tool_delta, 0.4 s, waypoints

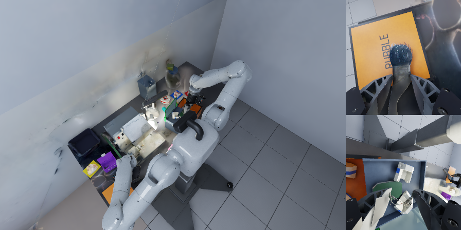R 112 1071 752, -28 86 -44, -46 -52 -72, 45. L -314 1230 265, -22 95 -22, -49 8 87, 33. Camera 1260, 1 83 56, 100 -1 0

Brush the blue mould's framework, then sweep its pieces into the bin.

R500500500500500500489 L521513508480538520489
